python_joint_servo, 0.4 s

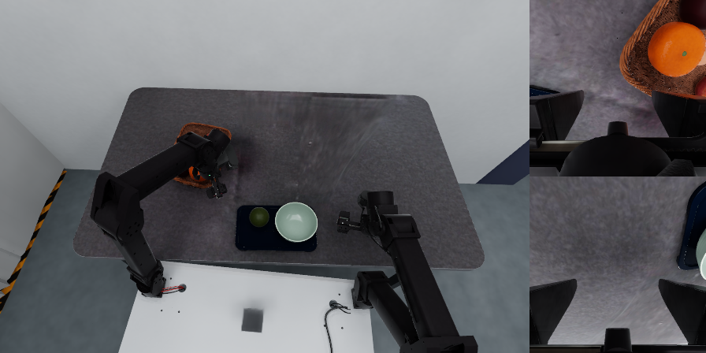R joints 3 45 37 -57 1 12, 187 -297 113, 40 2 -92, 11 99 7, 88. L joints -26 97 76 -57 -7 38, 323 169 115, 21 2 -98, 89 42 20, 76. Camera -170 -16 946, 53 2 -85, 5 -100 1
right.servo_j([0.057, 0.791, 0.652, -0.995, 0.019, 0.208])
right.gripper.move(0.088)
left.servo_j([-0.449, 1.699, 1.327, -0.994, -0.128, 0.669])
left.gripper.move(0.076)

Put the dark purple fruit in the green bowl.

right.servo_j([-0.136, 0.642, 0.583, -0.946, 0.006, -0.011])
left.servo_j([-0.257, 1.834, 1.538, -1.165, -0.054, 0.880])
left.gripper.move(0.077)
